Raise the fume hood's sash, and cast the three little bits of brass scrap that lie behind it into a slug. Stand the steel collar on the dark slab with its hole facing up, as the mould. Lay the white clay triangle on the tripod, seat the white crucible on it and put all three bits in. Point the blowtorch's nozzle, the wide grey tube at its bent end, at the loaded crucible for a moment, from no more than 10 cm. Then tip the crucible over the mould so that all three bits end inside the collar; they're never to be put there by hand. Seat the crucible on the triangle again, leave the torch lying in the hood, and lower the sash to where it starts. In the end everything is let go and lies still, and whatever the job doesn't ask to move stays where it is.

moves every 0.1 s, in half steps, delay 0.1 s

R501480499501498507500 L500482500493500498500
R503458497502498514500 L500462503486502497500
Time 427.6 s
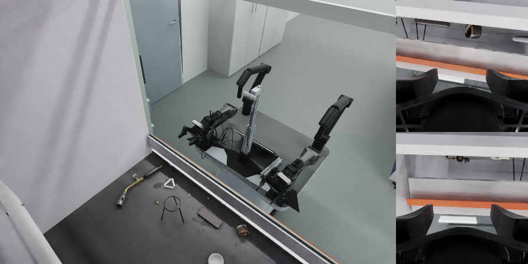C543 R481762514434506425575501434086 L587764414424503435565510425086

R505436490513494531500 L494444503468504484500
R506416480523490547500 L489426503451504472500
R506404469535486563500 L482412501435506460500
R507402461543484572500 L474400502425508456500
R506412451547482576500 L467404501421510451500
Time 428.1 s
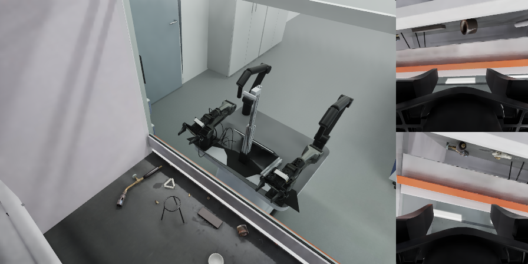C543 R481754511437504422575528440086 L586760413423504436562481424086

R504422444547482576500 L463412499421512448500
R503434436547480576500 L458424499422512447500
R505444432547480576500 L453430497422514447500
R506460425547478576500 L449442496422516447500
R506474420548476573500 L445452497424518448500
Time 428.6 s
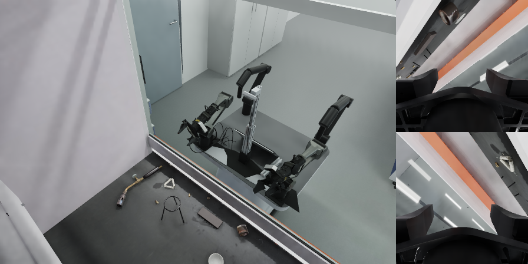C543 R482745499447506416555578470086 L579751411420508440535426443086

R511494415546474572500 L441468498428520447500
R515508414545474571500 L438482495431520447500
R518522425537478556500 L442498497442520453500
R514530437530482543500 L445508500450518459500
R507514458516490526500 L459496500468512475500
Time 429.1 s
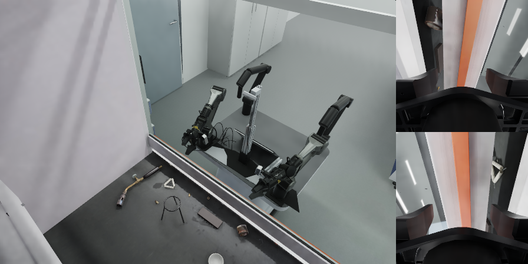C543 R486754482462520410515598516086 L567755411416522450485403483086

R504498472505494514500 L469484499480506491500
R500480483497496506500 L479470498491502503500
R500472489493498504500 L485462495496500507500
R499468490491500503500 L487458495497498511500
R500468492490500504500 L487458495498498513500
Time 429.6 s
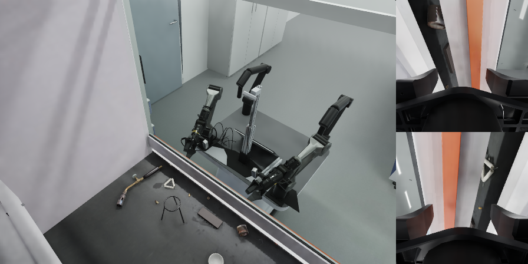C543 R487758480464525410509597523086 L564758412416526452475404491086

R497466491490500504500 L487458498498500513500
R497466491490500501500 L489456497498500513500
R499472493493500501500 L489460497497500511500
R499482496 L493472498498500507500
R500492500 L496484498
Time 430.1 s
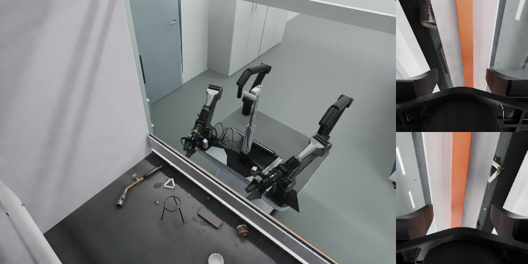C543 R487755479464522409509598520086 L563754411415522452479403491086

L499494499
hold
hold
hold
hold
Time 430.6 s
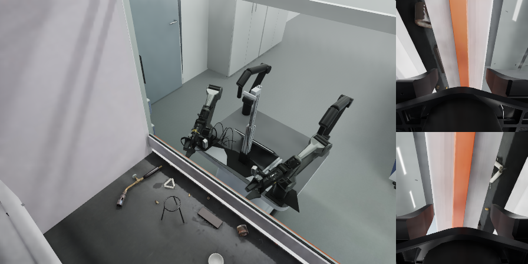C543 R487754479464521409509598520086 L563753411415521452480402491086

hold
hold
hold
hold
hold
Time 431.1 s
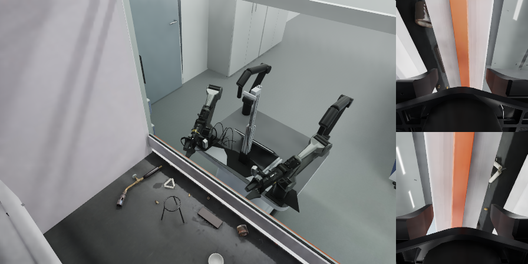C543 R487755479464522409509598520086 L563753412415522452480402491086

hold
R497500489493500501500 L490498495496500507500
R494500479487498504500 L478496491493500513500
R491494467477498508500 L468496484488500519500
R490498466473498509500 L465500481487500524500
R494500473474498511484 L472500485488500525484
R498498483476498509484 L480498491487500524484
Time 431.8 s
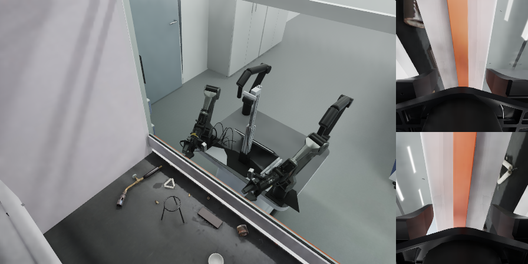C543 R484755472464511407505599510079 L556755408414512451488401496079

R502494493481498507477 L492494497490500518477
R504494499486498505485 L499492501491502514484
R506496503491498503482 L503492503495500510482
R506498506494500503489 L504496504497500506489
R504498507496500501494 L507496504497500503494
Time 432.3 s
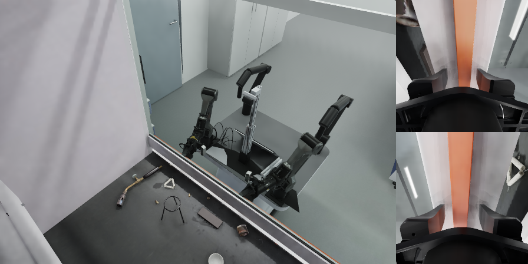C543 R484755470464502407502600502049 L554754407413504451495400500049

R504500507 L507496504
R503498509 L507496504
R501498507 L506494503
R500498506500500500460 L503492503498500504460
R500496503499500501460 L501494501500500503460
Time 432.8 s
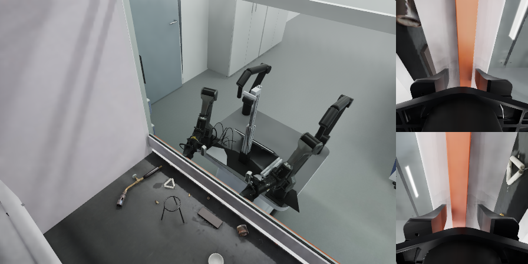C543 R485755470465502406501600501031 L555754407413503451496400501032

R501496501499500501470 L500496500499500501469
R501504501501500499481 L500506500501500499481
R500504503501500499481 L500506500501500499481
R500504503501500499481 L500506500501500499481
R499486499496500501490 L497488500500500503490
R499468496491500503490 L494468497496500507490
R500442494486500505490 L494442497493500513490
R499416493480500508490 L494416497490500518490
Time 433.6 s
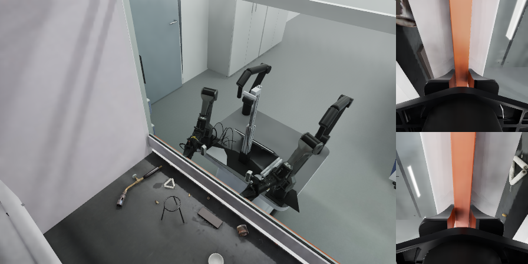C543 R485754470465500406501600500020 L555753407413502451497400502020

R499390496476500509490 L496390498488500522490
R500364497471500511490 L497364500485500528490
R500340500467500512490 L501340501484500529490
R501314504463500513490 L504314504482500533490
R504288510459500517490 L508290506476500539490
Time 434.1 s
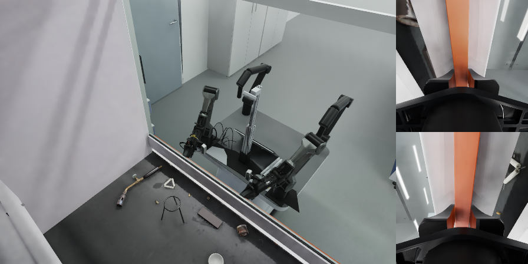C543 R485754470465513407507599511021 L555753407414515451487401493021

R507266513454500521490 L513268507472500543490
R508252514448500524490 L515252510468500547490
R509240519446500527490 L517242512465500550490
R509236521444500528490 L519238512465500550490
R511234523444500528490 L521236513465500550490
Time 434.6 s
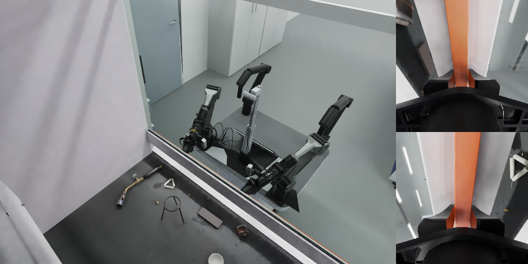C543 R485742470465518408510598515021 L555741407415519451484402490021

R512234524444500528490 L522236515465500550490
R512232527444500528490 L525236515465500550490
R512232527444500528490 L526234516463500551490
R512232530444500528490 L526234516463500551490
R513232531444500528490 L528236518463500551490
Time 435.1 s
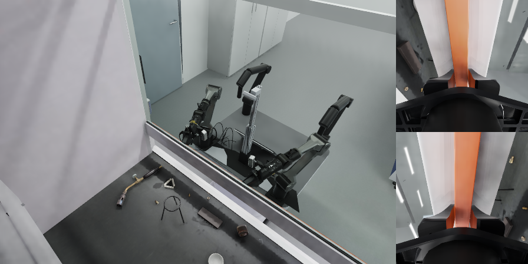C543 R485725470465517408510598515021 L555724407415519452484402490022

R515234533444500528490 L531236518463500551490
R515234533444500528490 L532236519463498551490
R515236536444500528490 L532238519463498551490
R516236537444500528490 L533240521463498551490
R516238537444500528490 L535242522463500551490
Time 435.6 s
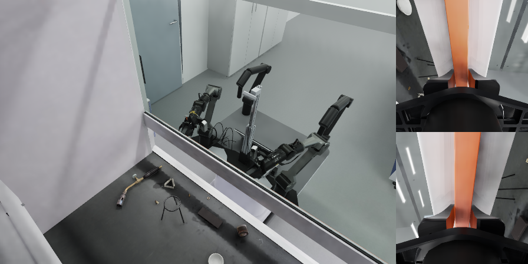C543 R485708470464517408510598515021 L555707407415519451484402490022

R516242540444500528490 L536244521463500551490
R516244540444500528490 L538248522465500550490
R517248541444502528490 L539250521465500550490
R517250541444502528490 L540254522465498550490
R517254544444502528490 L540256522463498551490
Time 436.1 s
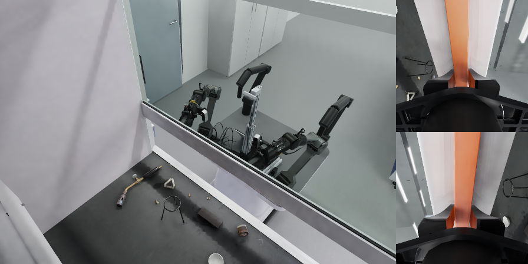C543 R485690470464517408510598514021 L555689407415519451484402490021

R516258546446502527490 L542260524465498550490
R517262547446502527490 L543264525465500550490
R517264547446500527490 L543268525465500550490
R517274547446500527490 L545276524465500550490
R518284549447502528490 L546286525465500550490
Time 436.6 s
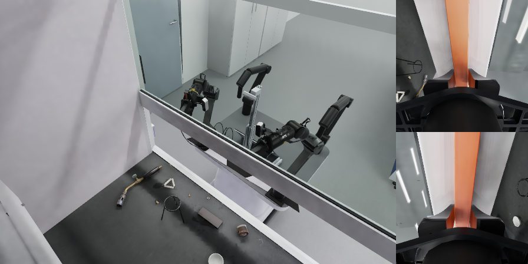C543 R485672470464517408510599514021 L555671407415518451485402491021

R518302549447502528490 L546304525466498549490
R518318549446500527490 L546320525466498549490
R513364540451502524490 L536366521469498543490
R509406530458502520490 L529410516474500536490
R505448520468500516490 L520452509479500528490
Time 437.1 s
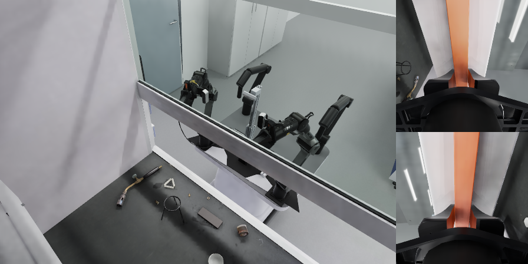C543 R485662470464510407506599509020 L555661407414511450490401495020

R501484510478500512490 L511486503485500519490
R500492506486502508490 L507494502491500514490
R499500501493502504490 L503502500494498506490
R499500501497502503540 L503502500499498501540
R497498503500502503540 L503500500499500501540
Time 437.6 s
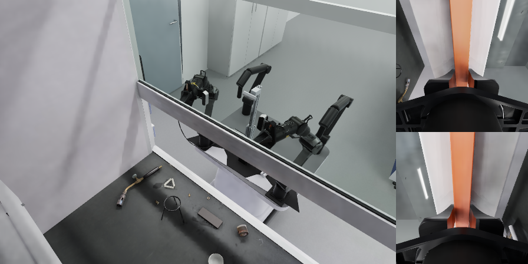C543 R485662470463502407502600501027 L555661407413503450497400501027

R498496504499502501540 L504500499500500500540
R498492504499500501523 L506496500499500501524
R498492504499500501508 L506494500499498501509
R498492504 L506494500
R501492504 L507494496
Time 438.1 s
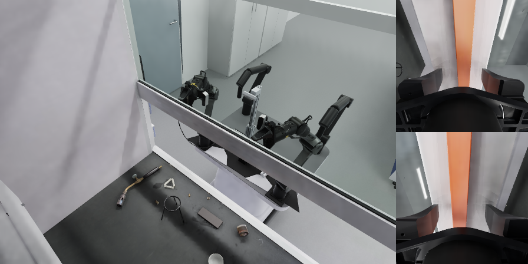C543 R485663470463502407502600502070 L555661408413503451496400500070

R501492504 L504496499
R501492504 L503496500
R500494503 L503496500
hold
hold
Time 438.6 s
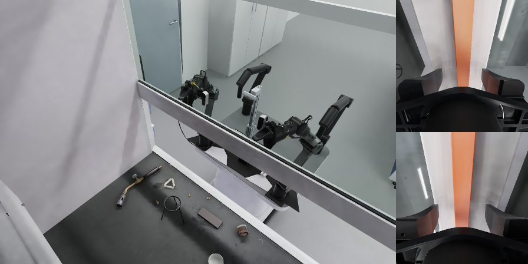C543 R485662471463501407501600501070 L555661407413503450496400501070

hold
hold
R504502510 L511498506
R509502521 L521498513
R521512557502502496500 L553510530502500496500
R530524590503502489500 L581526542503498492500
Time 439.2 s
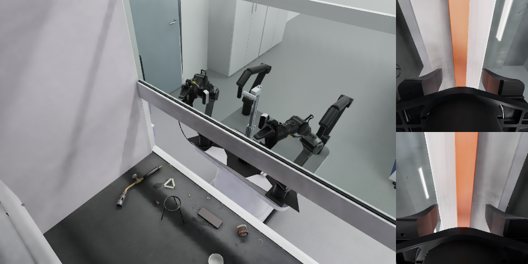C543 R486661474463500407501600500070 L559659409414500450498400502070

R510576584505510459500 L569584523506494472500
R486622563506518434500 L544634497508488456500
R458660520507524411500 L501672463511486442500
R437678491508530404500 L478686441512484434500
R430680478507536403500 L466686435513486432500
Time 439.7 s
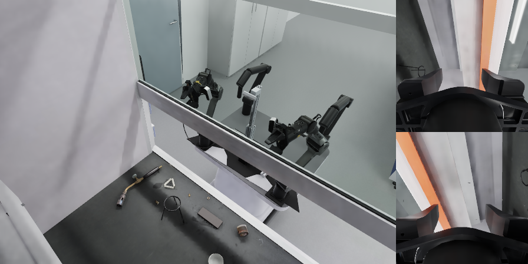C543 R484680488456518412540591498070 L570679411419520445477403497070

R431678477504540402500 L465686434512488431500
R437674480503544404500 L464688433512488428500
R434674480504548405500 L466690433513490424500
R434676483505552410500 L471690434513490421500
R433680481508556410500 L475690436513494421500
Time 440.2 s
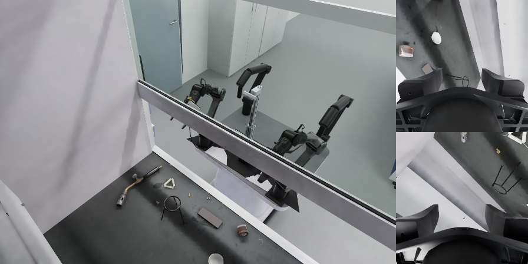C543 R474708487451544424581555480070 L563709400437553443443419488070

R438678484508560413500 L480690439514494418500
R441676487509562414500 L487686443515496417500
R451654494509558428500 L493678446514498418500
R459634500512552439500 L499670449512500420500
R476598504510536458500 L508652459510500427500
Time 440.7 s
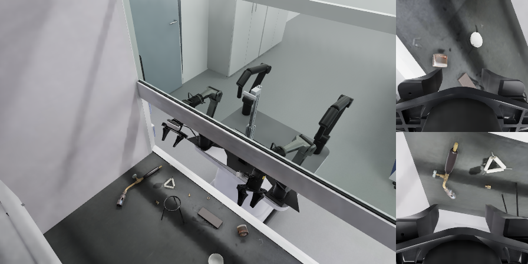C543 R460742483458573447582505443070 L554747387474582449411459480070

R488570508511524471500 L518638467509500434500
R500546511509512483500 L525604477507500449500
R504532513509506489500 L532578484504500460500
R505526514509502492500 L533548491502500473500
R507524513509500495500 L537530495499498479500
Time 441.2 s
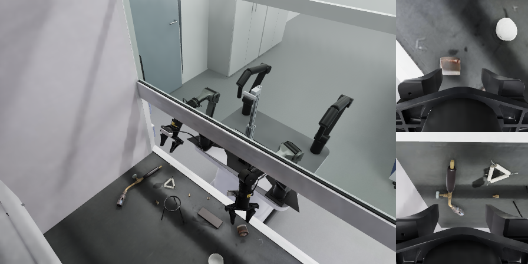C543 R457748483460578451576498435070 L550768381493588453403482481070

R507524513509500495500 L542518498499496482500
R508524512509500495500 L545512501499496482500
R508522512509500495500 L547510503502496482500
R505514509507500496500 L547508503502496482500
R504508504 L545506504502496482500
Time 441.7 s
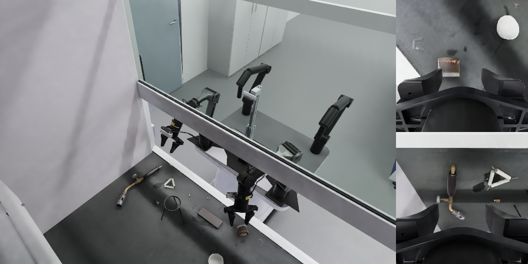C543 R458750484462580454576498435070 L550770381493588453403482482070

R501504501 L544506505502496482500
L540506504500496483500
L532502502500496486500
L521498502500498492500
L513496502
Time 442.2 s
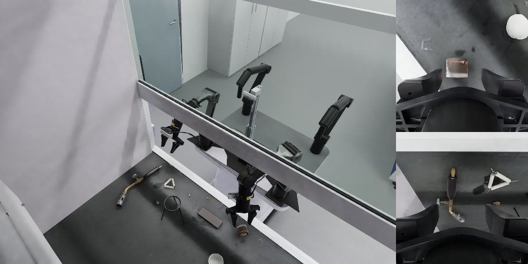C543 R458750484463581454576498435070 L555771381500588453403489480070

L506496500
hold
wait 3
L499508499
L500514497
L499530493
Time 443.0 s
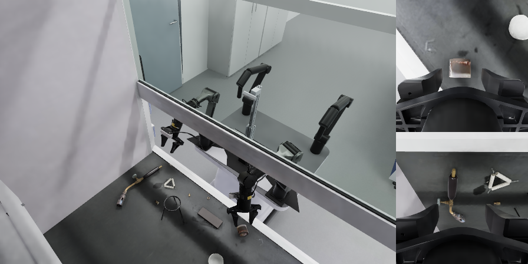C543 R458751484462581454576498435070 L556771381501588453402491480070

L496542487
L493550484
L493556484
L493550487
L493542490
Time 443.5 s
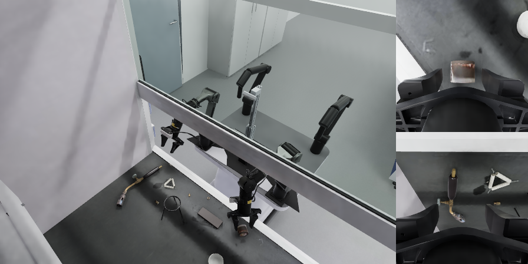C543 R458751484462581454576498435070 L556779379501588453402491481070

L493530493
L493522496
L493516498
L494512500
L494510500
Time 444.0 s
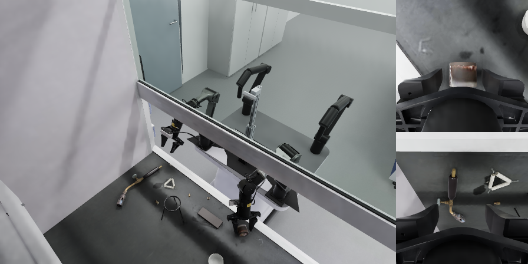C543 R458751484462581454576498435070 L556781378501588453402490481070

L494510500
L494510500
L497508500
L499506501500500500460
L500502500500500500460
L500502500500500500460
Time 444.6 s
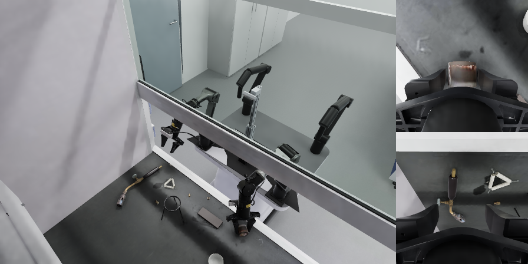C543 R458751484462581454576498435070 L556783378501588453402490480047

L500500500500500500460
L500500500500500500460
L500500500500500500460
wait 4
L494480497499500501490
L489460494497500506490
L482444504499488523490
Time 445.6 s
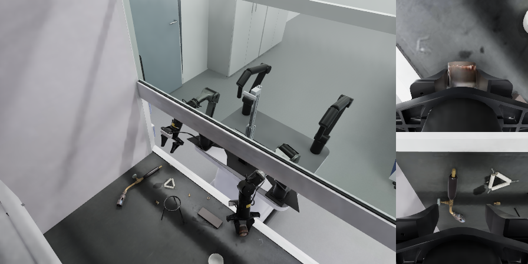C543 R458751484462581454576498435070 L555782378500588453403490480047

L476430515502476540490
L461432526507462565490
L447434528510452584490
L433446528516448592490
L427456531520446597490
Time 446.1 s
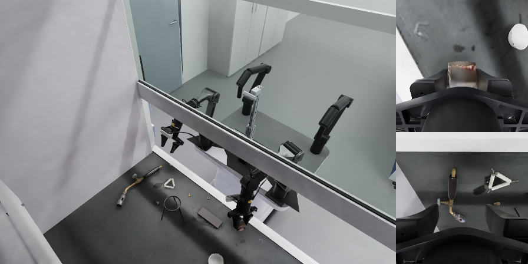C543 R458751484462581454576498435070 L551775382482588455420461456047

L423458529526446597490
L420456529531446600490
L416450530536448599490
L414444532540450600490
L411440532544452599490
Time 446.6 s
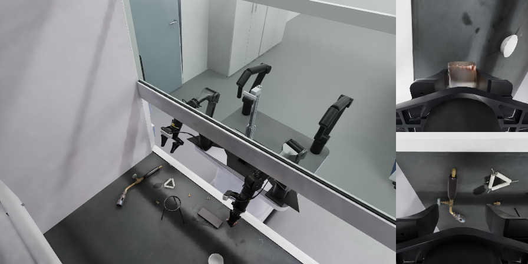C543 R458751484462581454576498435070 L543776387455579459472444422047

L410436533547452602490
L409432531550456599490
L409430529551458598490
L412430523547466588490
L415434517544468582490
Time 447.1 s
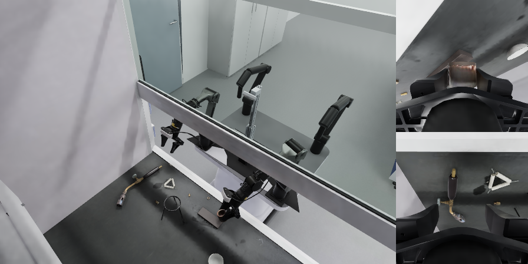C543 R458751484462581454576498435070 L531776394433564463525473407047

L419434505532476569490
L421432495522482559490
L438440490510490546490
L451442489502494537490
L461434490496496531490
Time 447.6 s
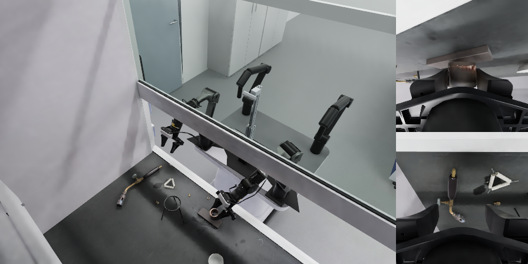C543 R458751484462581454576498435070 L524780396427558465541497409047

L463428491492500529490
L465426492489500529490
L465426492492500529490
L465426492491500528490
L468426492491500528490
